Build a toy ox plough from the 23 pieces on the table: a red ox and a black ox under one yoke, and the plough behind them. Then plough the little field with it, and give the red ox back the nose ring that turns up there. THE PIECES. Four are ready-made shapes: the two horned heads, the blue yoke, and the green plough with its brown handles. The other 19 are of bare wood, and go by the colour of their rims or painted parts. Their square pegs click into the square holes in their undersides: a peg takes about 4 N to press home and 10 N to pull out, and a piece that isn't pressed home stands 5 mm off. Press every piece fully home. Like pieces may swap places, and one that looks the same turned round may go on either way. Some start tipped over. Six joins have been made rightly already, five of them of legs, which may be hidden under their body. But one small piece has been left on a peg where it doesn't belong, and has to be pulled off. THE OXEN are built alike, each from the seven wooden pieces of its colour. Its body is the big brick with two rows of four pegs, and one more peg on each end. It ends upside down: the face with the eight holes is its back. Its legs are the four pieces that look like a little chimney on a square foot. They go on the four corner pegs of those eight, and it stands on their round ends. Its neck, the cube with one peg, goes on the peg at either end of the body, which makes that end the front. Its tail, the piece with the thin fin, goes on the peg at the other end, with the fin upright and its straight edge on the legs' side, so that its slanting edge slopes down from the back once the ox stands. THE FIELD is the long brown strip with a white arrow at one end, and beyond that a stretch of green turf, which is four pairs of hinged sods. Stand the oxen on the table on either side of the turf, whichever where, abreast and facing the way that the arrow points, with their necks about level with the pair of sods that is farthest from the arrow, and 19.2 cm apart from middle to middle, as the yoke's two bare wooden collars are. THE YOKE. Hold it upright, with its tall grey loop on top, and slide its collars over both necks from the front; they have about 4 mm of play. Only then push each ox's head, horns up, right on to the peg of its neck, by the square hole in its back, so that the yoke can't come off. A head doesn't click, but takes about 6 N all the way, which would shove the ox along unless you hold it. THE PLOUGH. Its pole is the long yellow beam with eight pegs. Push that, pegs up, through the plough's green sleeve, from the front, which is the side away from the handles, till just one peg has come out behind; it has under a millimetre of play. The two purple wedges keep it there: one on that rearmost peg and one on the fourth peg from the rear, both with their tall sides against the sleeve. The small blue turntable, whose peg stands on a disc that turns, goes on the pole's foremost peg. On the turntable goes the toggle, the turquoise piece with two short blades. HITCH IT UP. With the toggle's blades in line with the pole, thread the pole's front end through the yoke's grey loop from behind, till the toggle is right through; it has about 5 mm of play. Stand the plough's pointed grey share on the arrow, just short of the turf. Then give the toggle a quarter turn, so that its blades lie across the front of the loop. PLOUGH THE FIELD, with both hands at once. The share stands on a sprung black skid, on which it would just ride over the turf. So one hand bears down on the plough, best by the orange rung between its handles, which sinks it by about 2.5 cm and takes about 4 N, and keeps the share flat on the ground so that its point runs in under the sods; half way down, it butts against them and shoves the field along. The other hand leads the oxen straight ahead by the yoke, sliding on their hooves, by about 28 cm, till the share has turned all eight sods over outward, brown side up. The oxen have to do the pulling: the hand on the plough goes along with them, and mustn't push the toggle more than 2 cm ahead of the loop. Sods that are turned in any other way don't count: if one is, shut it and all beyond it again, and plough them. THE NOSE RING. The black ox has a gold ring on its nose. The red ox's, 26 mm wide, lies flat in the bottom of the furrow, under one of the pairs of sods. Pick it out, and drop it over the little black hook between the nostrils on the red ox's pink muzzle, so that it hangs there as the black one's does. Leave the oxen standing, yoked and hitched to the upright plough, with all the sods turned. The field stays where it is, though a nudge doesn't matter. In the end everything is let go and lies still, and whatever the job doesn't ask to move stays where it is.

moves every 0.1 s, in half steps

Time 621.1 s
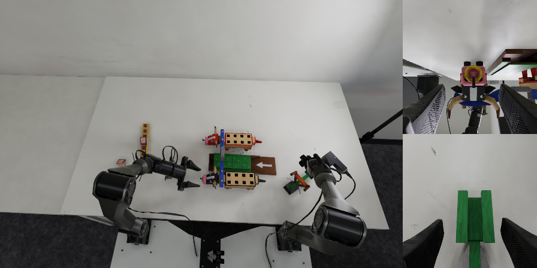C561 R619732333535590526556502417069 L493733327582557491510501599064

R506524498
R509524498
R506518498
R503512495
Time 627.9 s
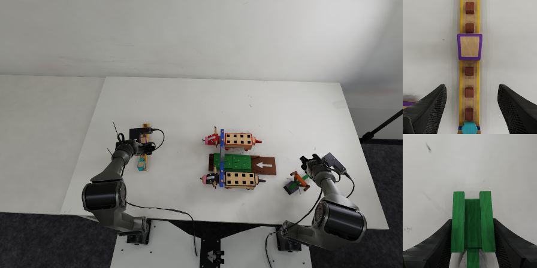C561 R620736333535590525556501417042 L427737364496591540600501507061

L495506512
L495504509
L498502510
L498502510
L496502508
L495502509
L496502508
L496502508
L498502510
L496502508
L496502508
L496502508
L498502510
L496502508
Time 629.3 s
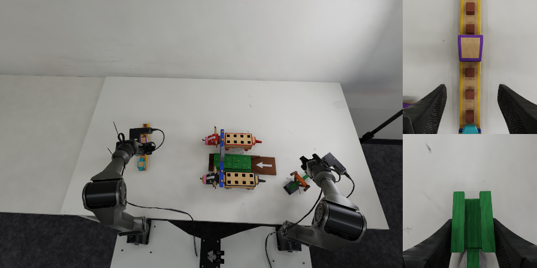C561 R620736333535590525556501417042 L427737365496591541600501507061

L498502507
L498502507
L497502505
L498502504
L498502504
L497502505
L497502505
L498502504
L498502504
L498502504
L498502504
L498502504
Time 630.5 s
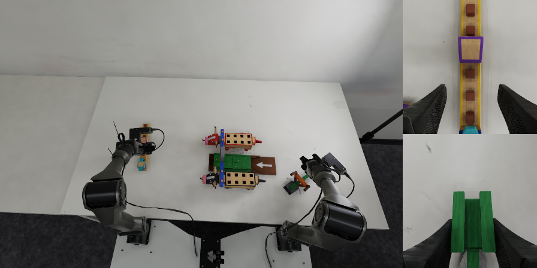C561 R620736333535590525556501417042 L427737365496591541600501507061

L498502504
hold
hold
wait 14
L498512507500502500500
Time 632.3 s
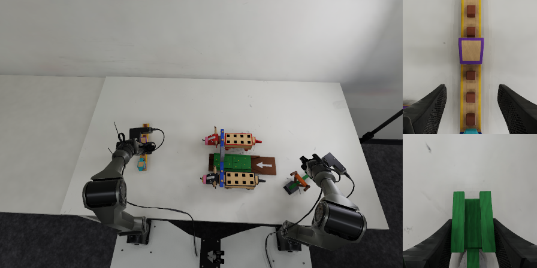C561 R620736333535590525556501417042 L427738366495591542600502507061

L497526515
L497532521
L498528520
L500520518
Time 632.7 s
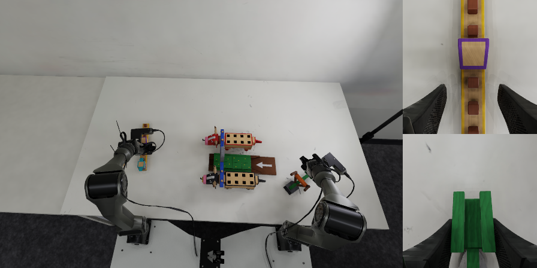C561 R620736333535590525556501417042 L426744368495591541600502506061

L500510513
L500508513
L500510513
L502512512
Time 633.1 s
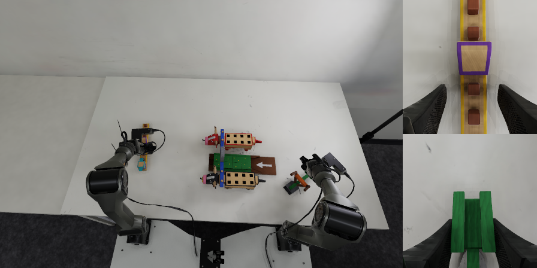C561 R620736333535590525556501417042 L426746369495591541600502506061

L502512512
L502512512
L502508509
L502502506
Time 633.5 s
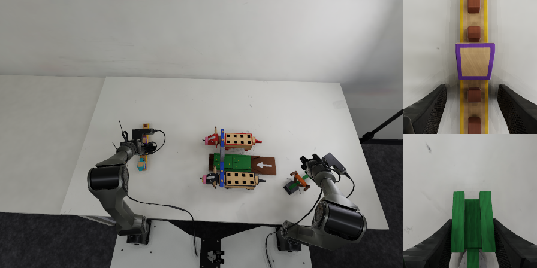C561 R620736333535590525556501417042 L426748370495591541600502506061

L502498506
L501498504
L503498503
L503496503
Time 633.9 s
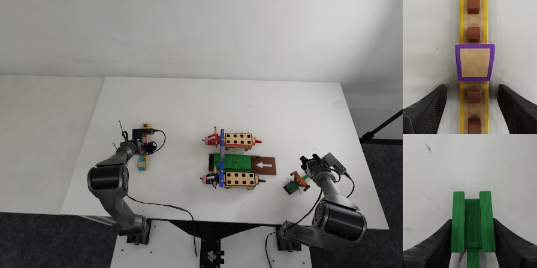C561 R620736333535590525556501417042 L426748370495591541600502506061

L503496503
L503498503
L503498503
L503496503
L503498503
L503498503
L503496503
L503496503
L503498503503500497460
L503498503502500499460
L501498502502502499460
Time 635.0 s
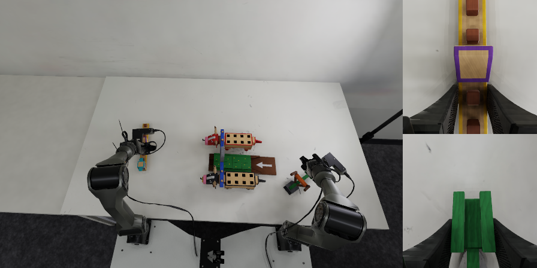C561 R620736333535590525556501417042 L426748371496591542600502506031

L501498502500500497470
L501498502500500497470
L502498499500500500470
hold
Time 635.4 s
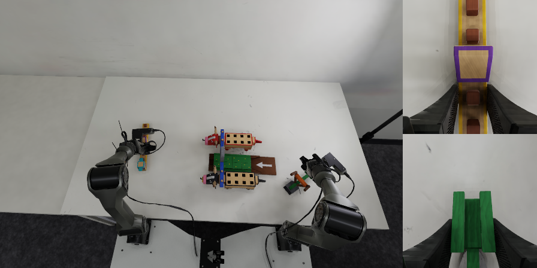C561 R620736333535590525556501417042 L426748371496591542600501506031

hold
hold
hold
hold
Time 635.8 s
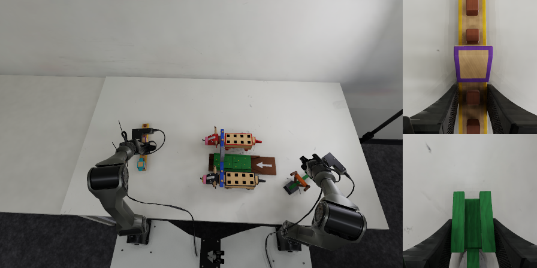C561 R620736333535590525556501417042 L426748371496591542600502506031

R498472501 L502470499
R497444503500496500490 L503442497500504500490
R485436513500486500490 L510430497501514502490
R472440523499476498490 L517428496501524504490
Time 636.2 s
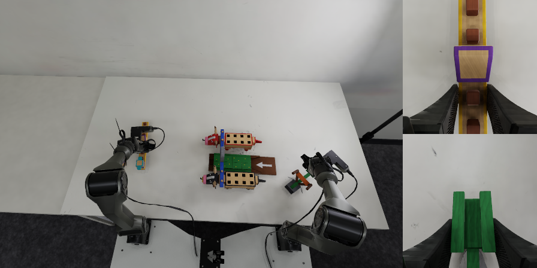C561 R619730333534591525559500419042 L426741370497591541600502503031

R459454532500464497490 L525440490501536507490
R448462538500456497490 L533446486501542507490
R442466540502452496490 L538450484504546507490
R440468540502452496490 L543450485505548506490
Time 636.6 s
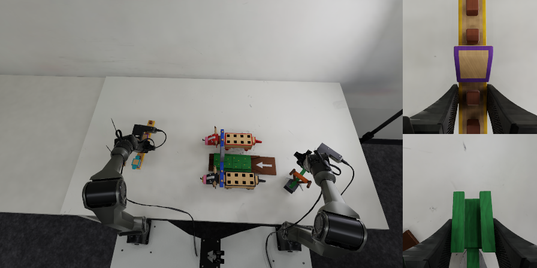C561 R611726338529591531576498435042 L430733367502591541598506481031

R438466538503452497490 L545450486507550505490
R438466538503452497490 L547452484507550505490
R436464535505452496490 L548450483508548504490
R434464534505452496490 L548450483508548504490
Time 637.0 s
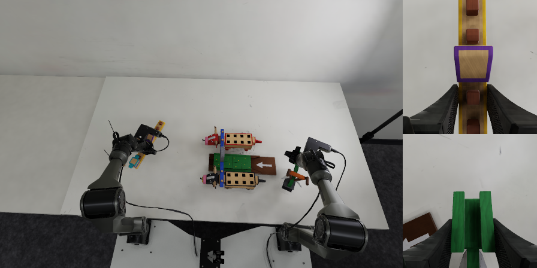C561 R602724343521590537591496458042 L436727363510590542589510456031

R432464531506452495490 L548450483510548502490
R431462529506450495490 L549450480511550504490
R429462528506450495490 L549450480513550503490
R428460526509450495490 L550450479513548503490
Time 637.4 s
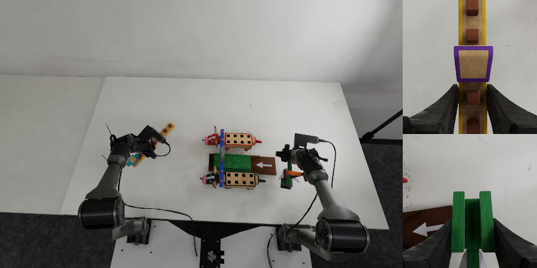C561 R591721347513590542599494484042 L443721359519589542574515435031

R428460523509452495490 L550450479514548501490
R429460520509452495490 L552450478514548501490
R427458519509452495490 L550450476516548500490
R425458516510452497490 L552452475517548502490
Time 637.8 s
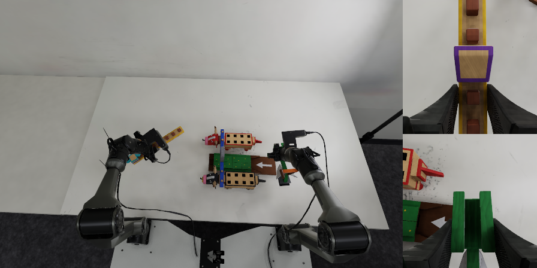C561 R580718350504589546599490511042 L449714355528586542555521420031

R424456511512452495490 L551450473518548500490
R422456510512452495490 L551450473518548500490
R423456507513452497490 L549450472520548499490
R423456504513450497490 L551450471520548499490
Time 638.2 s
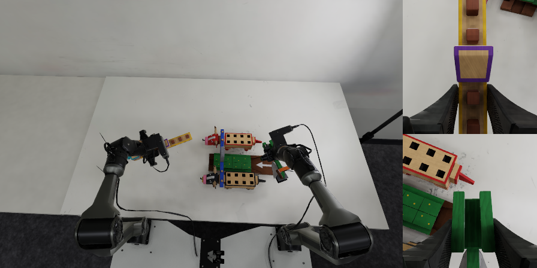C561 R569714351494587549592486536042 L455708351537583542533530411031

R422454500515450496490 L550450469523546499490
R422452500515452496490 L550450469523546499490
R422452497516452497490 L548450468523546499490
R422452494516452497490 L549452465523546499490
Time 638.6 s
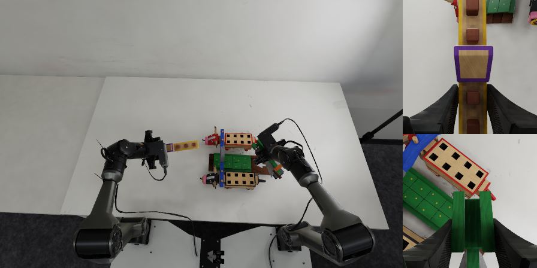C561 R558710350483585550579481559042 L460702346546579541511541409031

R421452490517452499490 L553454467522542498490
R423450489517452499490 L554456468520536496490
R423448486519452497490 L562464474515526496490
R423446483520452499490 L570472481509516495490
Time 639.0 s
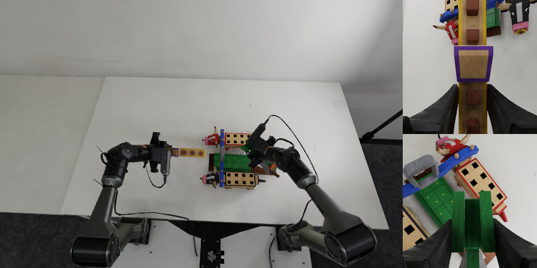C561 R546706348473583549560474576042 L468698341553576539494548413031

R422446479520452499490 L554478489505508496490
R424446477520454499490 L527482498
R426446473521454501490 L510486502
R428446469521454501490 L507486502
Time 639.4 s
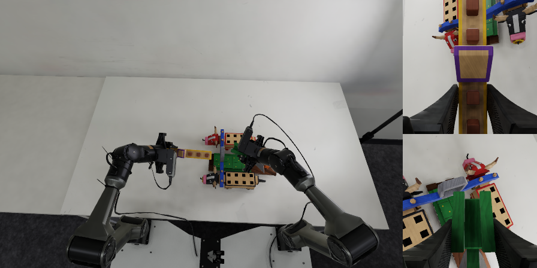C561 R535702344462580547538467586042 L472697340554576538493549413031

R432446468521456501490 L506488501
R440448472520460502490 L506488501
R450452477518468503490 L507486502
R466460484512478505490 L506488501
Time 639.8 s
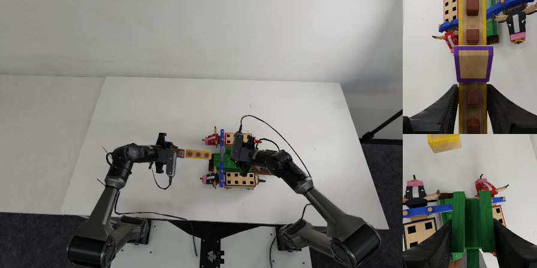C561 R528698340455577545520460589042 L472697340553576538493549413031

R470462486511482504490 L506488501
R472462485511484504490 L506488501
R472462485511484507490 L506488501
R473464486511486507490 L506488501
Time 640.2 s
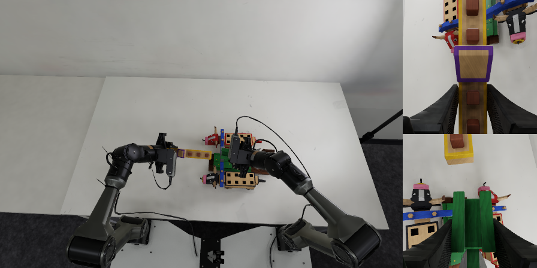C561 R524697338451576543512457589042 L472697340553576538493549413031

R476464486509486505490 L506488501
R474464488509486505490 L506488501
R475462489511486507490 L506490501
R478466489509488505490 L506494501
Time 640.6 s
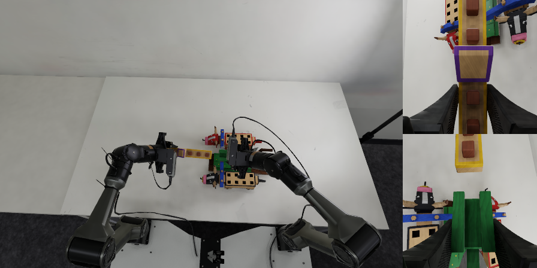C561 R522695336449575542506455589042 L473696340554575539493550414031

R482468491508492506490 L506496501
R488468495506496508490 L503496500
R489470496506496508490 L503498500
R489470496505498506490
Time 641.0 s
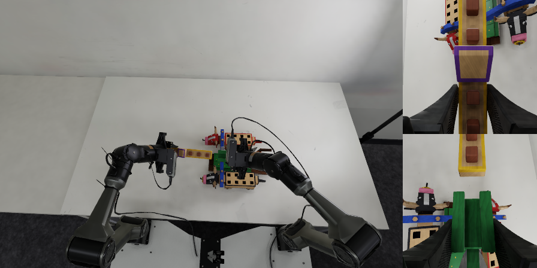C561 R521695336448575542505454589042 L473696340554575539492550414031

R490472498505498506490 L503496500
R490472498505498506490
R492472496505498506490
R493472498505498506490
R493472498505498506490
R493472498505498506490
R492472496505498506490
R492472496505498506490
R493478498504498505490
